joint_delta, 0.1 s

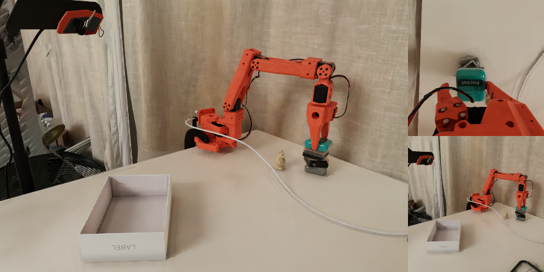R joints -27 19 -16 86 84, 203 110 75, 1 1 -100, 32 -95 0, 50. Camera 578 -412 314, -79 50 -36, 53 85 1

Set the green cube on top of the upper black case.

R500500500500500503
